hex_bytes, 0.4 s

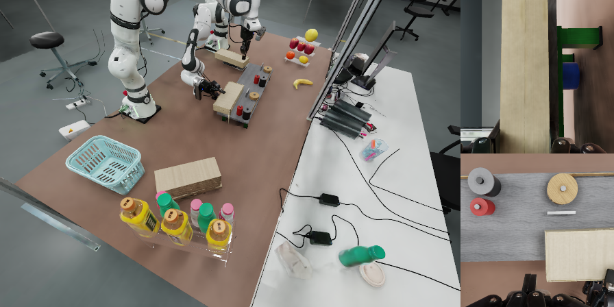R 126 582 1166, -1 100 0, -36 0 -93, 0. L 9 775 1037, 82 1 -57, 0 100 1, 45. Camera 874, 6 81 59, 100 -7 0

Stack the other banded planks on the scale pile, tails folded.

800800800800800800FFF53D5AE71E7FE812802F05
